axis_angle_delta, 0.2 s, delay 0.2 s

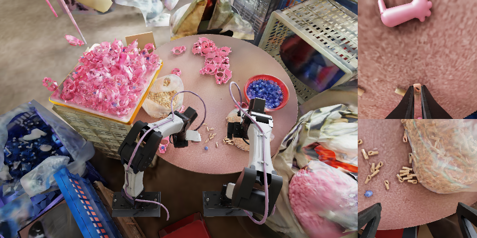R 261 -269 139, 25 -2 -97, -10 -100 -1, 89. L 270 4 18, 0 1 -100, -99 -11 0, 8. Camera -101 -11 975, 47 2 -88, -1 -100 -2

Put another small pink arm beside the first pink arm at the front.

right gripper: 8.9
left position: -0.1 -0.3 0.7; rotation: -0.46 0.30 -0.83 1.3; gripper: 2.0
